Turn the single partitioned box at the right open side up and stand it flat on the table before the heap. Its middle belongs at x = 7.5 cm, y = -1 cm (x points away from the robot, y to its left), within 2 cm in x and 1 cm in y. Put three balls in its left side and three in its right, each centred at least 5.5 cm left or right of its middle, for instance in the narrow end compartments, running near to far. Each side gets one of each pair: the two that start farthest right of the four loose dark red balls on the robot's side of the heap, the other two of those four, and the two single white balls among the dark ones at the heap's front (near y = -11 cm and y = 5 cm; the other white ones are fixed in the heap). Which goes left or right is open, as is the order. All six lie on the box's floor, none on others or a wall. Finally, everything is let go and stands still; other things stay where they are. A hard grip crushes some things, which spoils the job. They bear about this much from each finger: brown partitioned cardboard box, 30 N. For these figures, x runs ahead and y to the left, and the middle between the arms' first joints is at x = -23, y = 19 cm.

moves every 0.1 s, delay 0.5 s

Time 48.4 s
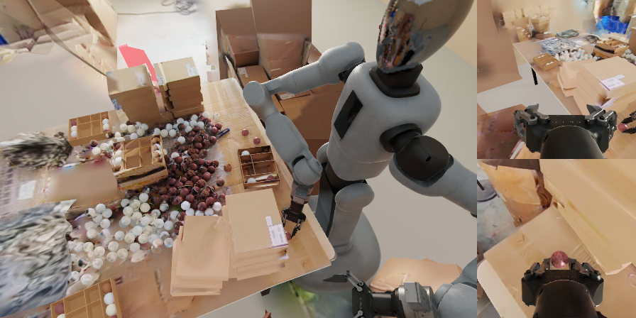C553 R541776367481586453408502540036e514691480 L547704293421560516522502598102e685672319

R476493566508487501500
R474497566509487500500
R470498564511487500500
R466500564512487501500e513442515
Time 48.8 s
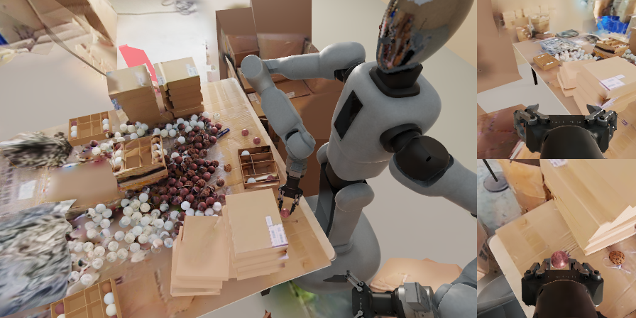C553 R539765388491589454403503524036e514674501 L547704293421560516522502598102e685672319

R466500557511488502500
R469501553511490501500
R478501538508493500500
R483500526505496501500e502471491
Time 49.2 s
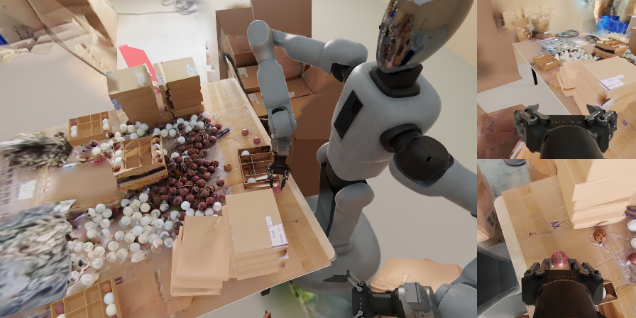C553 R531764414501593465400502502036e519652518 L547704293421560516522502598102e685672319

R493500513e499480491
R497500506
hold
hold
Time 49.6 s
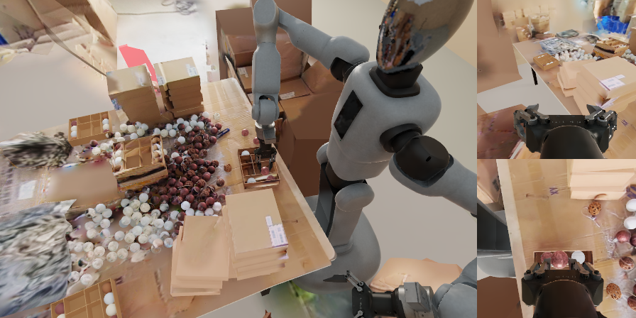C553 R520764434505598478401502486036e523636521 L547704293421560516522502598102e685672319

hold
R502505492
R503510484
R503517483e482504472
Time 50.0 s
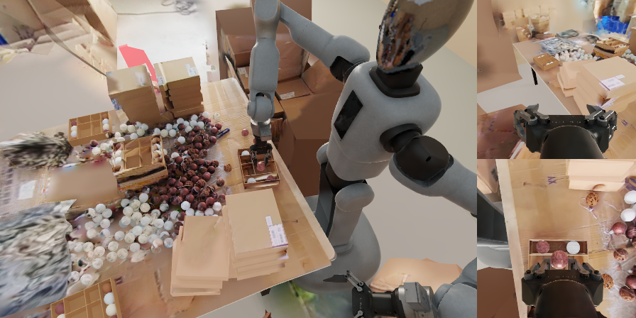C553 R518764437505598480401502484036e522631517 L547704293421560516522502598102e685672319

R502522487e482503470
R501526497
R501529501
R500526501e489507480
R500521501e490501477
R499511502501499500514
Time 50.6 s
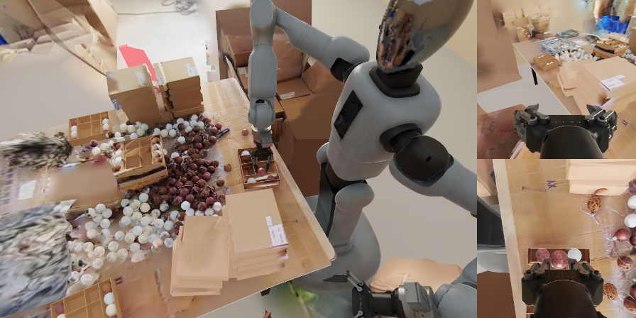C553 R519770430505598480401502484036e517634511 L547704293421560516522502598102e685672319

R499505502500500500510
R499502500500500500506
Re498495491
Re498494492
